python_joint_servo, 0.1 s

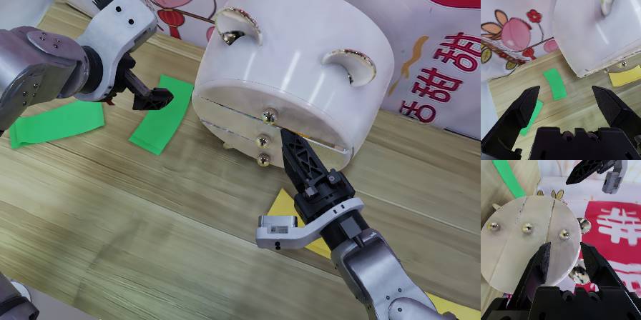R joints -63 -52 71 -28 -25 26 -2, 318 43 208, 62 78 -10, 0 12 99, 44. L joints -85 86 -53 6 -78 72 -18, 343 240 208, 54 -20 -82, -39 -92 -4, 82. Camera 110 16 711, 32 13 -94, 39 -92 0
right.servo_j([-1.097, -0.913, 1.234, -0.490, -0.432, 0.454, -0.030])
right.gripper.move(0.044)
left.servo_j([-1.489, 1.510, -0.917, 0.107, -1.369, 1.265, -0.321])
left.gripper.move(0.082)

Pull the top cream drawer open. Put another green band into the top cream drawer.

right.servo_j([-1.099, -0.912, 1.230, -0.487, -0.429, 0.456, -0.029])
right.gripper.move(0.045)
left.servo_j([-1.319, 1.470, -0.946, 0.196, -1.445, 1.157, -0.188])
